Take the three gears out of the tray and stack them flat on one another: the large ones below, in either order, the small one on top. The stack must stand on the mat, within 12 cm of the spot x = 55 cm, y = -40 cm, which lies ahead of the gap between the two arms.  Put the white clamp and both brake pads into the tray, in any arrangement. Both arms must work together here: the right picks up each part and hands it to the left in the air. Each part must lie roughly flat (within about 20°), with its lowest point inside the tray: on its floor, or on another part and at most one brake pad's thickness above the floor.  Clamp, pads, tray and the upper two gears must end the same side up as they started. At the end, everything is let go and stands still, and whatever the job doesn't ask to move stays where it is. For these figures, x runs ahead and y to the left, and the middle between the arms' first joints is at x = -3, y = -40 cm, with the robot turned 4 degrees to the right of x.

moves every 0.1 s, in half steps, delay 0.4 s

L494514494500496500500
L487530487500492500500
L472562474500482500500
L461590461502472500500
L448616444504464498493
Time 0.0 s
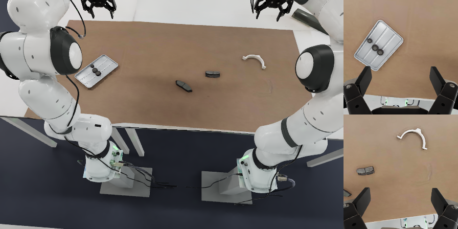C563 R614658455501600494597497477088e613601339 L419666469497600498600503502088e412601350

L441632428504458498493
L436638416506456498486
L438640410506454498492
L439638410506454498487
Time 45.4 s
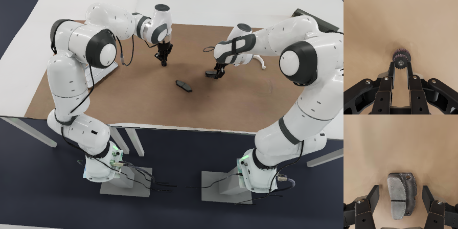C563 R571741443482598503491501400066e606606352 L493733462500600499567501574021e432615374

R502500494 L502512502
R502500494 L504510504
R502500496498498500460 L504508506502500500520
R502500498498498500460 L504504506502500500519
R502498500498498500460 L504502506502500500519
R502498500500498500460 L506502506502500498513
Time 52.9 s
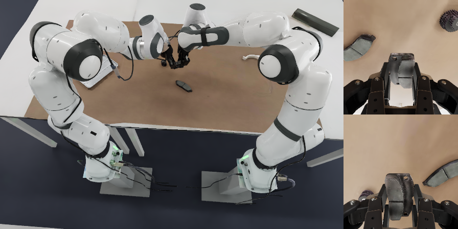C563 R516723448483598495526500403042e593615361 L508723445537593509475501597041e427605356

L502502494
R500498500500502500522 L502500494
R500498500500502500522 L500500494
R500498500500502500522 L500500494
R500498498500502500516 L498500496
R502500496 L494498500
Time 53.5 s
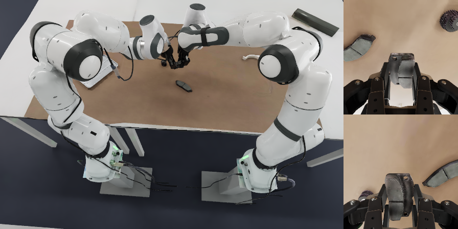C563 R517723448483598495526500403042e593615361 L508723445536593509474500597041e427605356

R502500494 L490496505
R504500494 L490494505
R504500494 L490494505
R504500494 L490494505
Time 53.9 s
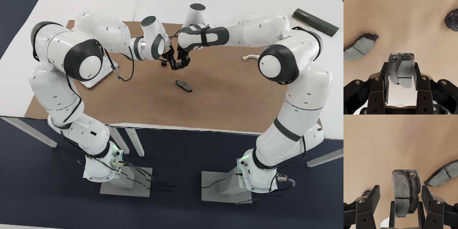C563 R516723448482598496525501403064e593615361 L509724444536593509474501596041e428605356

R504500494 L490494505
R504500494 L488494507
R504500494 L488494505
R506484494498498498500 L474498500
R510468493 L460500495
R515460483500472494500 L427502491502504500490
R518456473501448492500 L397500487502506498490
R518472465503426488500 L361494498502520498490
R517488461505414488500 L340486505502532498490
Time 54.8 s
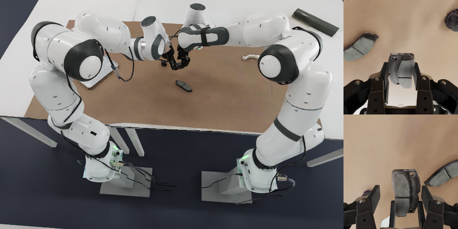C563 R516723448482598496525501403064e593614361 L509724444536593509473501596041e427605356

R515504459507410487500 L328480512500544498490
R517512459507408489500 L329476516500548496490
R521514454509408489500 L337476520500552494490
R523512452511406489500 L343478519499552492490
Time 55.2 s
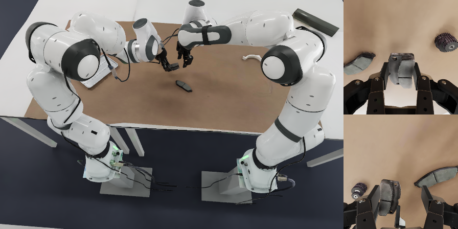C563 R518718445487599494547501412064e594613358 L497727445535593508477500597041e425604355

R525510452513406491500 L351478523499554492490
R523508452514406493500 L352478529499554492490
R523510452516406497500 L350480535500556494490
R525510454516408497500 L348486539498556496490
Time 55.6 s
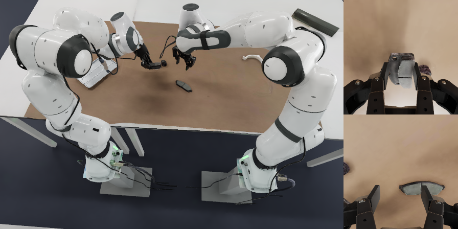C563 R519720440495600494580500441064e593612357 L470728449534594500500500600041e419602354

R525510454516408499500 L349492543498556496490
R527510454516408501500 L349496547498556496490
R527508454516408503500 L347498547498556496490
R527508454518408503500 L345498547496556496490
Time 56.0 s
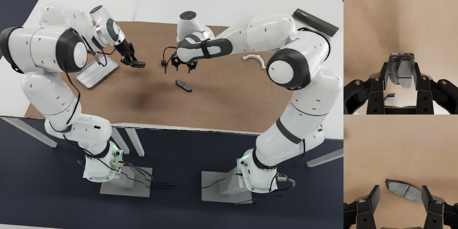C563 R520722434500600500599500483064e595609353 L446726452535593491524500597041e414603356

R527512454516408505495 L353502545496554494490
R525516452517408507495 L361506544496552494490
R521536456511424507495 L396528535496540494490
R517554463508440505500 L430548527496530494490
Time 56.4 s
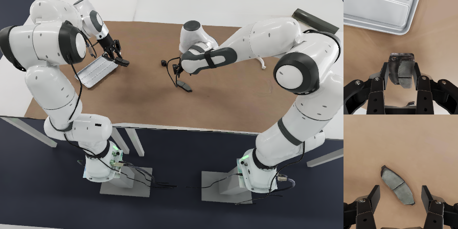C563 R521725428497600506596501528064e597606347 L423725457530594483548500588041e411605363

R512554475504464504500 L465552517496520494490
R507550485500480504500 L484546507498516494490
R500532496500488504500 L490524507500512496490
R496522504500492502500 L493506509502510496490
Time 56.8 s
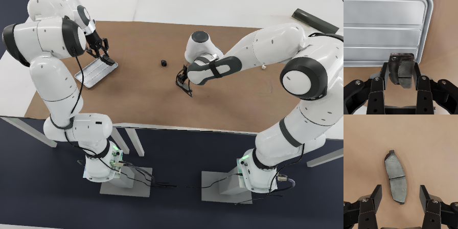C563 R523729422491599511575500566059e598603342 L403728462526594477565501576041e407610372

R497512508500494502500 L493492509502508496490
R499508508 L495488508502508496490
R499508510 L494488506502508496490
R499508508 L494490504502508496490
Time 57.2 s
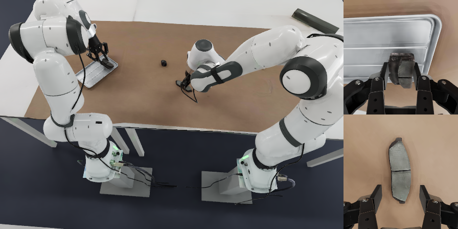C563 R525735418488599511568499573059e599603342 L401736462526593473568502573041e406614378

R499508508 L494490504502508496490
R499508508 L494490504502508496490
R499508508 L494490504502508496490
R499508508 L494490504502508496490
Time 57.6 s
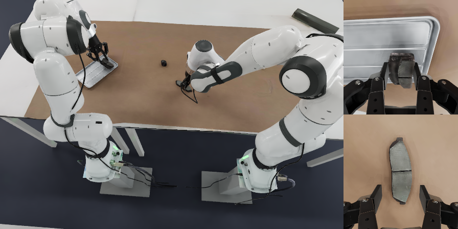C563 R525735418488599511568500574059e598604343 L401736463525593474568502573041e406614378

R499508508 L494492502500506496490
R499506508 L496494498
R498502506 L496496496
R498500504 L498498496
R496498504 L498498496
R496498504 L498498496
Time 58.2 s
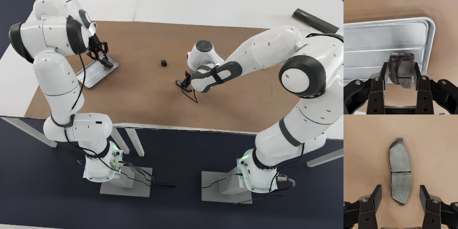C563 R525736419487599511566500575059e598604344 L400735464525593474570501571041e406614378

R496498504 L498498496
R496498504 L498500496
R496498504
R496498504
R496498504
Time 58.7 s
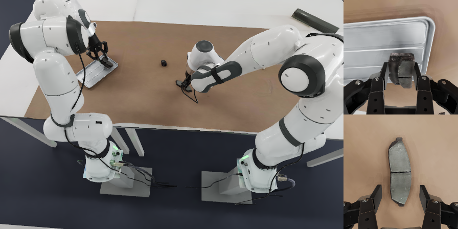C563 R525737419487599511566500575059e598604344 L400735464526593474571501571041e406614378

R498498504
hold
hold
hold
hold
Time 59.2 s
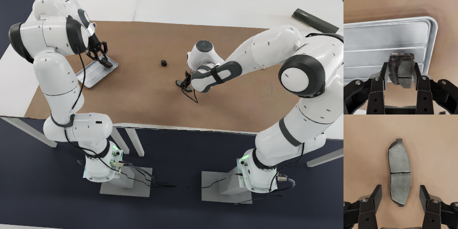C563 R525736419487599511566500575059e598604344 L400735463526593473571501571041e406614379

R498512500 L500510502
R498522500 L498520504
R496528500 L496526506502502500490
R494528500 L497530508
R492520499 L497522510
R490510499 L499514510
R490502497 L499506510
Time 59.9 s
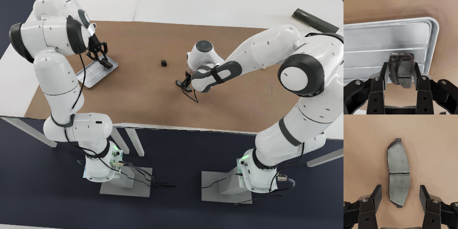C563 R525738420488599511565499576059e598604345 L400736463526592472571501570041e406615379

R492498497 L499502510
R494496496 L499502510
R494498496 L501502508
R494498496 L501504508
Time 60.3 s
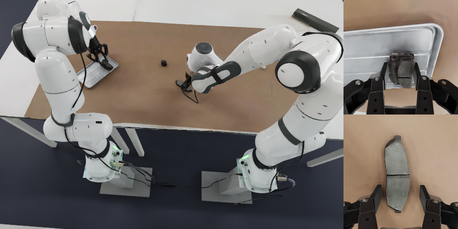C563 R525741420487599510564500577059e598606348 L399739463526592471572502570041e406616381

R494498496 L500504506
R494498496 L500504506
R494498496 L500504506
R496498496500504500460 L500504506504500500514
R498498498500502500460 L500504506504500500511
R500498500500502500460 L500504506502498500511
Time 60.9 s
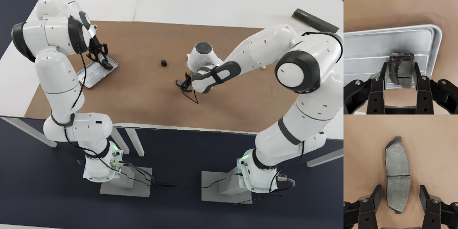C563 R525741420487599511564500576059e598606348 L399739463526592471572502570041e406616381

R502498500500502500460 L500504506502498500508
R502498500500502500464 L500504504
R502498500500500500464 L502504504
R504498500500500500464 L502506504
